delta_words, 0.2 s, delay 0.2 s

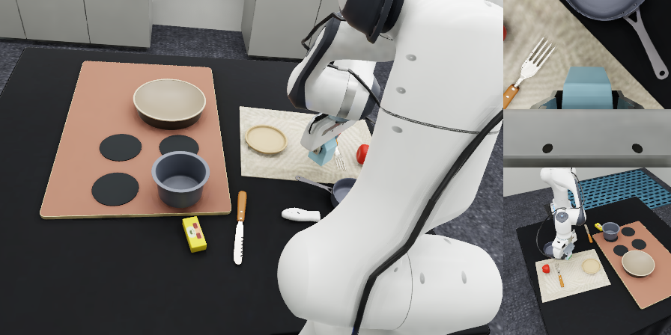R 287 634 772, 0 100 0, -71 0 -71, 47. Camera 727, 10 69 72, 99 -15 0

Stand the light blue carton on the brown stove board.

R left 96 up 31 near 31 ccw 2 close 46
